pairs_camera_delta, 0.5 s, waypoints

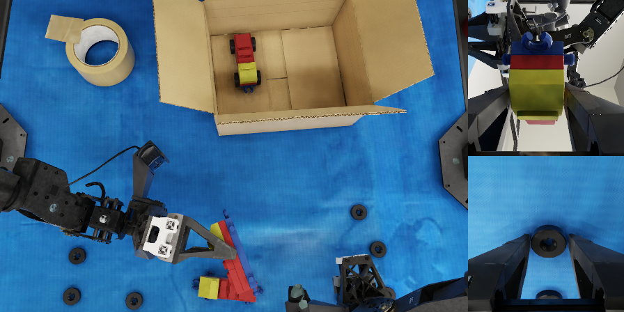R 188 242 634, -1 23 97, -10 -97 23, 27. L -14 126 512, 97 22 -2, 3 -21 -98, 31. Camera 681, 2 -21 -98

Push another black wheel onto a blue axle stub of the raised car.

R: position x=+1 y=-7 z=-34 rotation rx=+0.5 ry=+0.1 rz=-0.3 grip=-10 | L: position x=-2 y=+0 z=+2 rotation rx=+0.1 ry=-0.2 rz=+0.1 grip=-11
